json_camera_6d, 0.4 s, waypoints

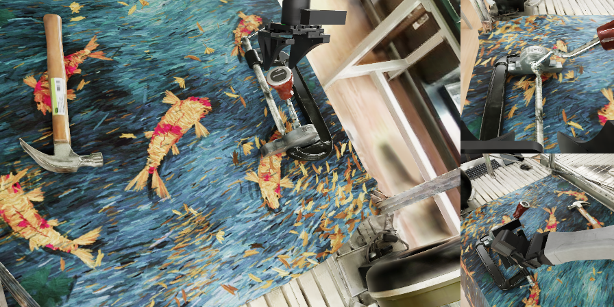R 107 -197 957, -4 93 36, -86 15 -48, 64. Camera 766, 38 -39 -84
{"arm": {"position": [0.107, -0.197, 0.957], "rotation": [0.505, 0.326, -0.799, -0.863, 0.153, -0.482], "gripper": 0.064}}

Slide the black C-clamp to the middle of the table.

{"arm": {"position": [0.102, -0.107, 0.992], "rotation": [0.525, 0.326, -0.786, -0.851, 0.182, -0.493], "gripper": 0.064}}
